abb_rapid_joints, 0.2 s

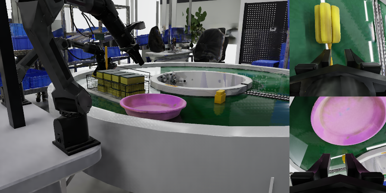R joints 20 68 -57 -23 58 50, 285 -265 223, 55 -16 -82, 33 94 4, 27. L joints 4 144 -122 40 46 63, 600 452 58, 49 51 -71, 82 1 57, 27. Camera -315 -960 327, 65 72 -25, 74 -67 0
T_ROB_R: MoveAbsJ [20.1,68.3,-56.7,-23.0,57.6,49.6], vmax, fine, tool0;
T_ROB_R: g_MoveTo 26.7;
T_ROB_L: MoveAbsJ [4.2,144.5,-122.2,39.7,46.0,63.3], vmax, fine, tool0;
T_ROB_L: g_MoveTo 27.0;

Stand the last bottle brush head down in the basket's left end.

T_ROB_L: MoveAbsJ [5.5,150.1,-128.8,36.2,47.0,66.5], vmax, fine, tool0;
T_ROB_L: g_MoveTo 26.7;
